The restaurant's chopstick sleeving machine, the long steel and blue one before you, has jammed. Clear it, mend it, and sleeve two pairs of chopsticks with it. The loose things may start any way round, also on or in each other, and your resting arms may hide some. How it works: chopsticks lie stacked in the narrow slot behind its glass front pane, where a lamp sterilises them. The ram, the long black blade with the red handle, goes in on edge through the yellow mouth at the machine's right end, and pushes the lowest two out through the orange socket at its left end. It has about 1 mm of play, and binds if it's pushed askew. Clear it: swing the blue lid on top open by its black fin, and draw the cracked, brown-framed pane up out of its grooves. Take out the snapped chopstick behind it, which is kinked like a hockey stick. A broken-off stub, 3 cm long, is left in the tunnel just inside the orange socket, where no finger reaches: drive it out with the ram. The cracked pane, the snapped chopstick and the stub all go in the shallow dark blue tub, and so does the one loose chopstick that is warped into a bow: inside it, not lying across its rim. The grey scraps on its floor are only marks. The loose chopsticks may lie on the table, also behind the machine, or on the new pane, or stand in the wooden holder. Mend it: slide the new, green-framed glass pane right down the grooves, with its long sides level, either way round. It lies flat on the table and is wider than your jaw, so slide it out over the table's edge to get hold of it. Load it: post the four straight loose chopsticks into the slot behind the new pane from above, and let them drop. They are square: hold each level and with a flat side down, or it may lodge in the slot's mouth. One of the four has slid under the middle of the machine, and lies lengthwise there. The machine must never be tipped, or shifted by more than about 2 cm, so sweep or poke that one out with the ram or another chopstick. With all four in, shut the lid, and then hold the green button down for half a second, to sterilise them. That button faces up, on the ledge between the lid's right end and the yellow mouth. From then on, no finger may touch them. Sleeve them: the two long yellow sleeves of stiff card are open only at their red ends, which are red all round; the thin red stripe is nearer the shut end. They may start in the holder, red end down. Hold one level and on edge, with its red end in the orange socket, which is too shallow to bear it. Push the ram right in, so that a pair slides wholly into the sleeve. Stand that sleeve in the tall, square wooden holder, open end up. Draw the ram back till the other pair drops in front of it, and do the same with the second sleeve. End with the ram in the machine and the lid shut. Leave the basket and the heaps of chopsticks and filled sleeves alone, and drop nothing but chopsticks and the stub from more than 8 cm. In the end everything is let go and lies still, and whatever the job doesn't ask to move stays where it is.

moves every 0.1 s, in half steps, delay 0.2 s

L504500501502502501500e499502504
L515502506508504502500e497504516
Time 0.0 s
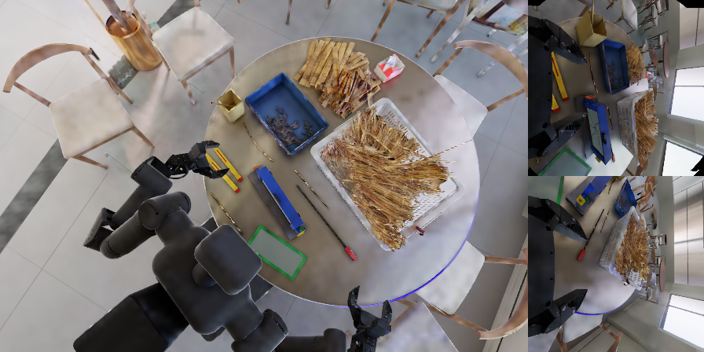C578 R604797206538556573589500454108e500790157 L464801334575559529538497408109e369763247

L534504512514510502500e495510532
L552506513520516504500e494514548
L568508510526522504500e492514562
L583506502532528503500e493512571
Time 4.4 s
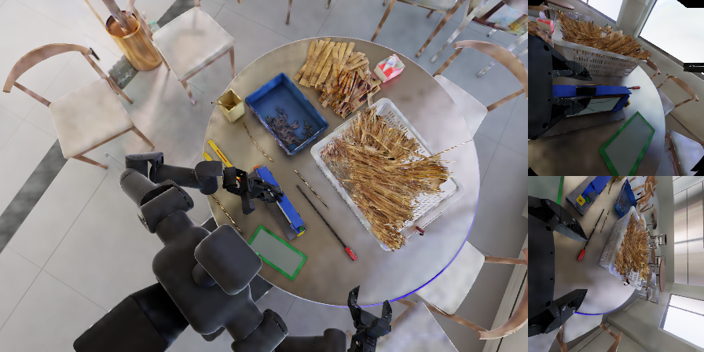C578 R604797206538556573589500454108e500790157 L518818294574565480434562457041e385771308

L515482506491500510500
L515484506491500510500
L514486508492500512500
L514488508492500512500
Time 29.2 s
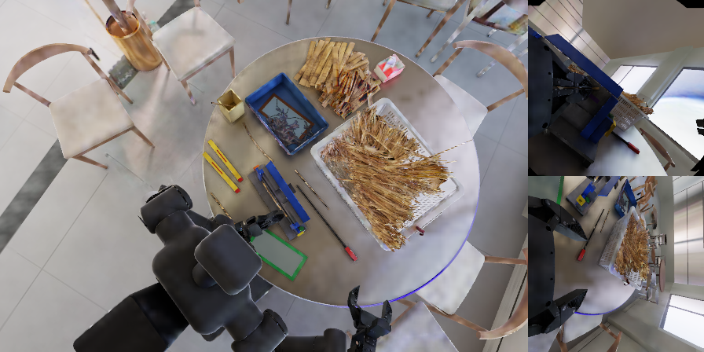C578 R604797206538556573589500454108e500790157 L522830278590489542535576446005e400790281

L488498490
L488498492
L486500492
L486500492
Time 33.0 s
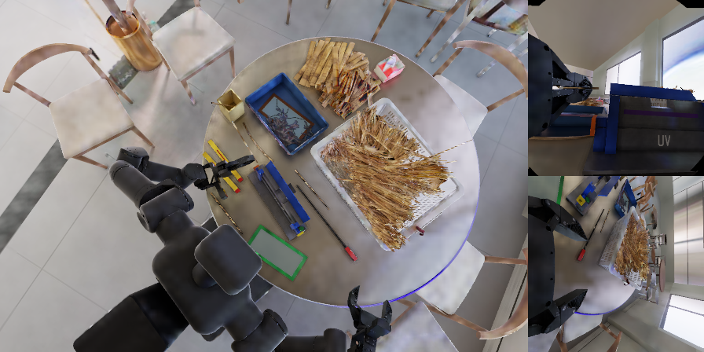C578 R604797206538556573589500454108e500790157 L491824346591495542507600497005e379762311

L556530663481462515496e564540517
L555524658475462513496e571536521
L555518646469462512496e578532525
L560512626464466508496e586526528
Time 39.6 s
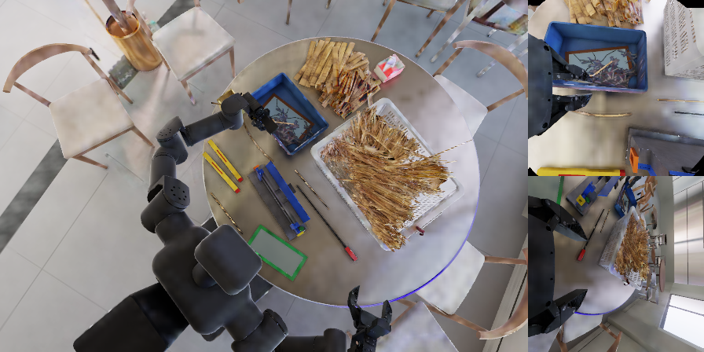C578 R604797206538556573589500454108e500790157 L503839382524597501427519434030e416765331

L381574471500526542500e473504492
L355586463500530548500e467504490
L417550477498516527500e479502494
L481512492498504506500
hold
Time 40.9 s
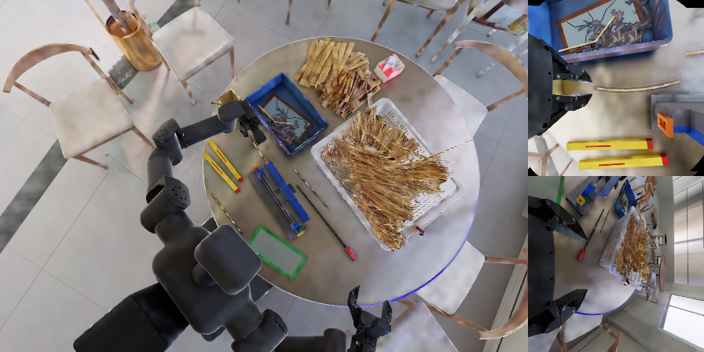C578 R604797206538556573589500454108e500790157 L483851377500600500415500447030e413765330

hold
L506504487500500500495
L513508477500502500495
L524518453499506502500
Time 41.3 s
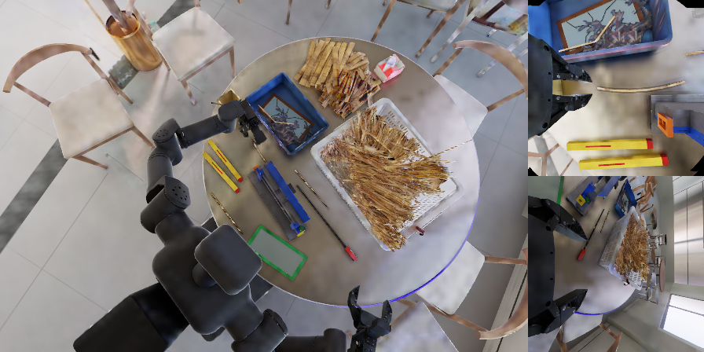C578 R604797206538556573589500454108e500790157 L483850377500600500416500446029e413766330

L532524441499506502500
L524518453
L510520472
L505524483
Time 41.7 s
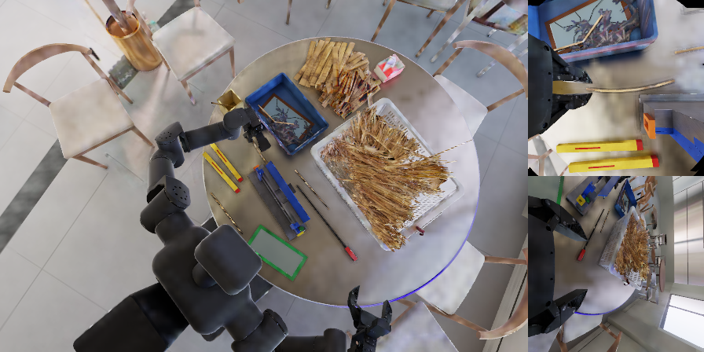C578 R604797206538556573589500454108e500790157 L489853368500600500414500449025e415768328

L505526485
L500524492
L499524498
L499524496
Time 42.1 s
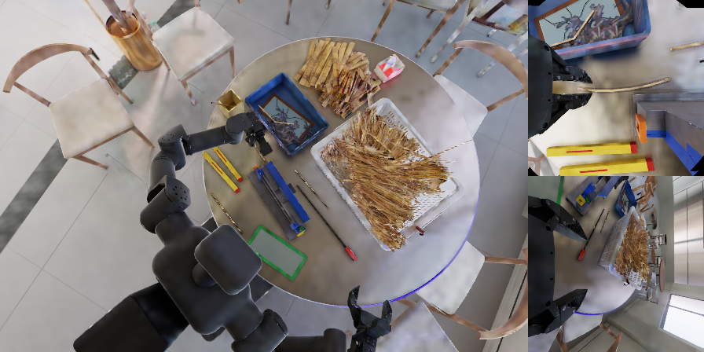C578 R604797206538556573589500454108e500790157 L489857367500600500414500449025e416770327

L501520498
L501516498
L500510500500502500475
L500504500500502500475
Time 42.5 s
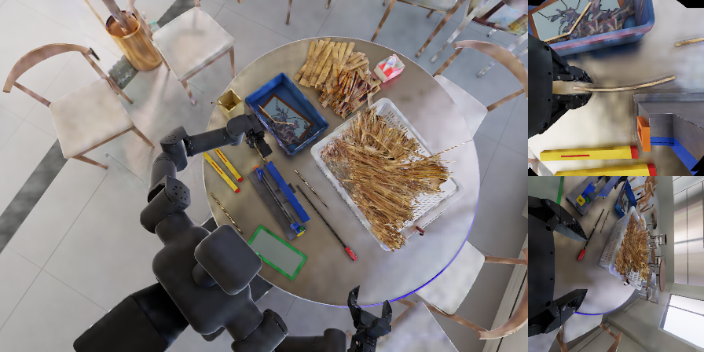C578 R604797206538556573589500454108e500790157 L489861366499600500414499449025e417771326

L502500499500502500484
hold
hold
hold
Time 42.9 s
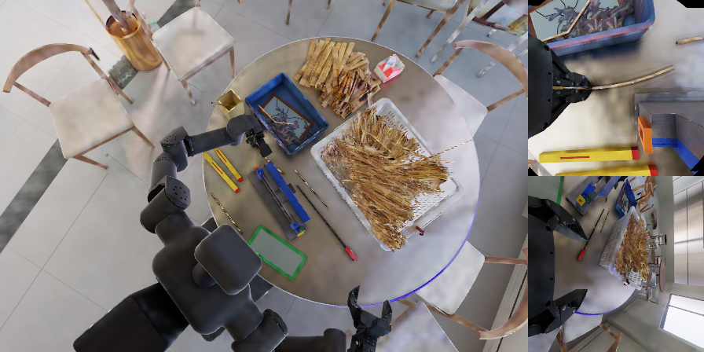C578 R604797206538556573589500454108e500790157 L489862366499600500414499449005e417771326

L501484498
L500466500
L499456504
L497458503
L498476499
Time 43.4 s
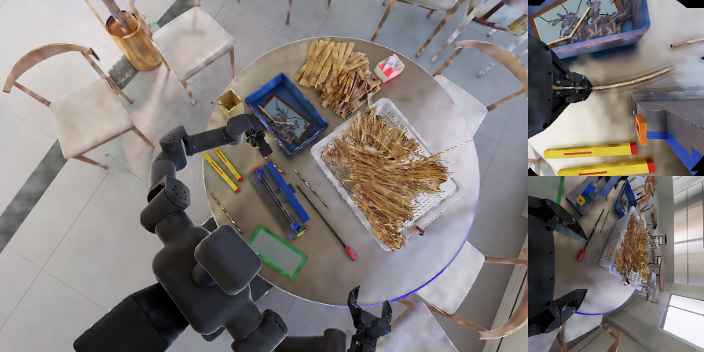C578 R604797206538556573589500454108e500790157 L490856366499600500413499450005e416770327

L498494501
L496502499
L496502499
L496502499
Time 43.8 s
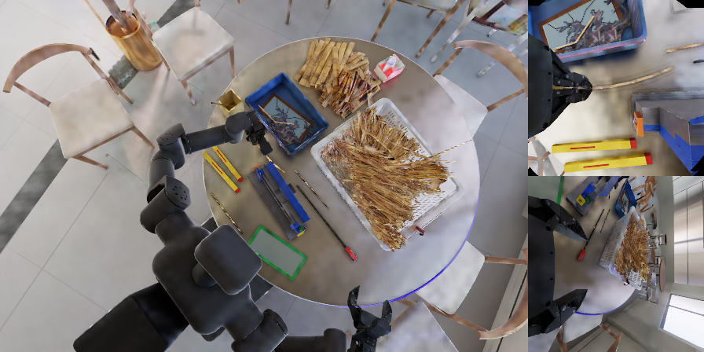C578 R604797206538556573589500454108e500790157 L490853366500600500413500450005e415769328

L496502499
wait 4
L510484536504500495496e507490511
L534440617511500484496e530464534
L549394677516498475496e547438552
L540394654515496479496e539442545
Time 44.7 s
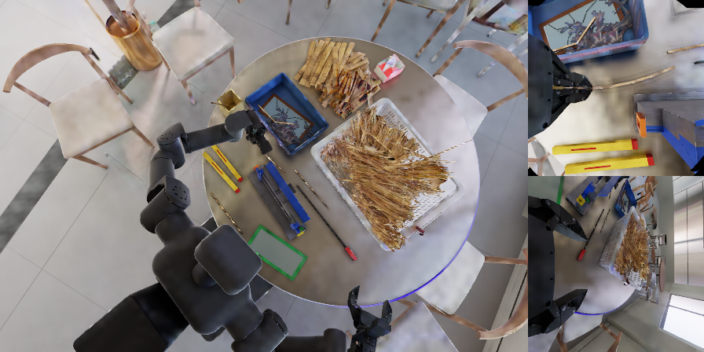C578 R604797206538556573589500454108e500790157 L492850374504600502413504451005e417766330

L518442574507498490496e519470520
L508486515
hold
L504498501
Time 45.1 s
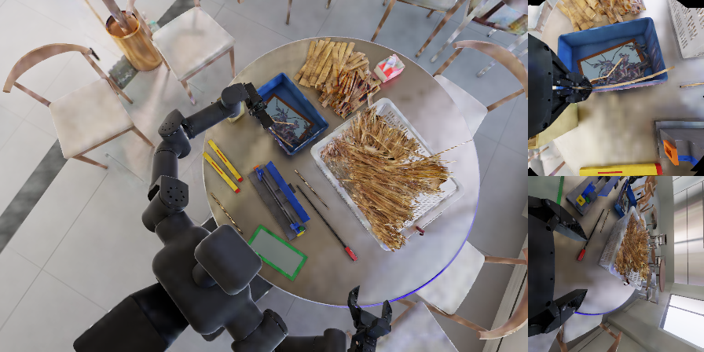C578 R604797206538556573589500454108e500790157 L497836394513599508415515450005e422759336

L504498501
L504498501
L504498499
hold
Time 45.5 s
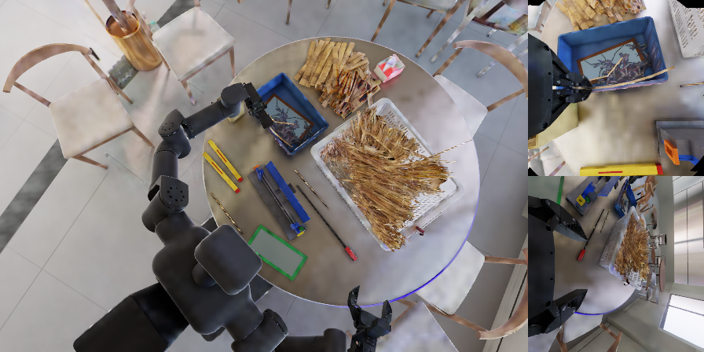C578 R604797206538556573589500454108e500790157 L497836394513599508415515450005e423759335

hold
L504508514504494501496e513504498
L509528547512482503496e542512494
L507548573519470508496e570518488
L505556575522468511496e587518482
L501546559521474513496e583512481
L499528533514484510496e556504487
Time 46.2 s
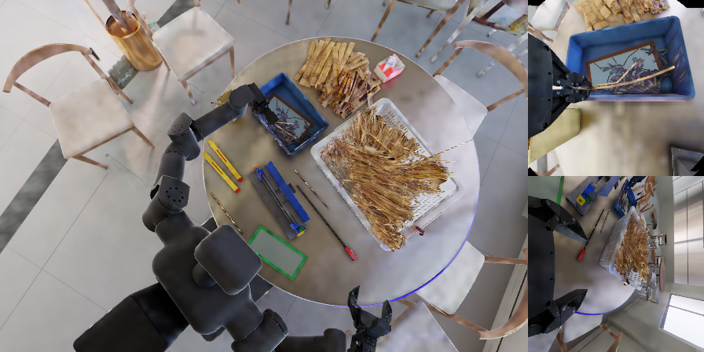C578 R604797206538556573589500454108e500790157 L498844407506597523424519438005e432761334

L498510514505492504496e523500494
L496502505
L497500503
hold
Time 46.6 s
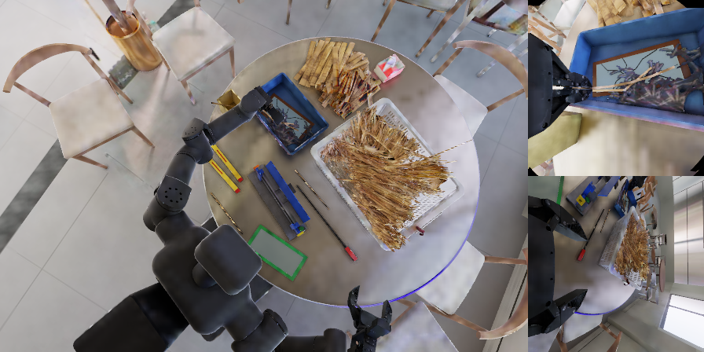C578 R604797206538556573589500454108e500790157 L498847411501596528428520434005e441763332

hold
hold
hold
L498502499500500500522
L498502499500500500522
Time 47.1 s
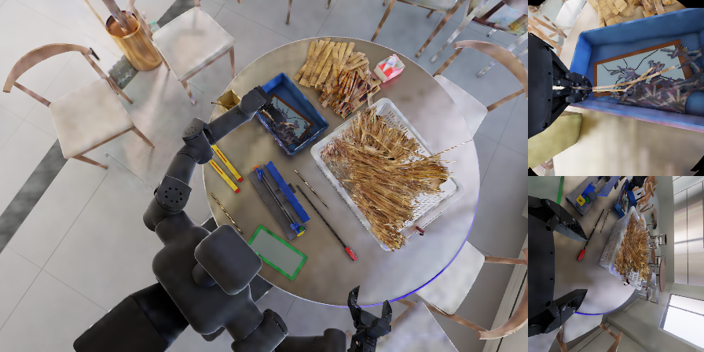C578 R604797206538556573589500454108e500790157 L498848411500596529428520434005e441763332

L498500499500500500518
L498500499500500500507
hold
L496502501
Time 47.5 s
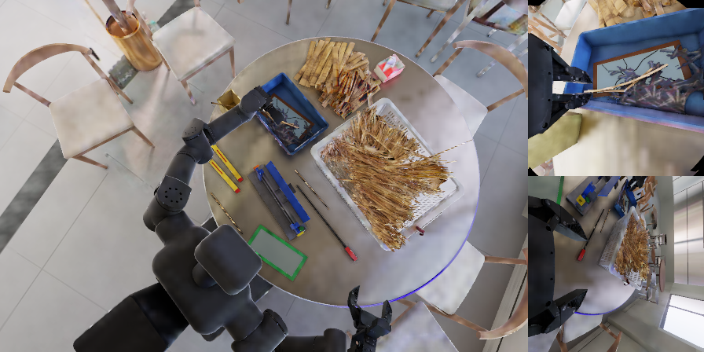C578 R604797206538556573589500454108e500790157 L499847411501596529428520434025e441763332

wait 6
L502498501e498500501
L508490500501502496500e489500503
L517478499502504492500e475498505
L521470492503504490500e464496508
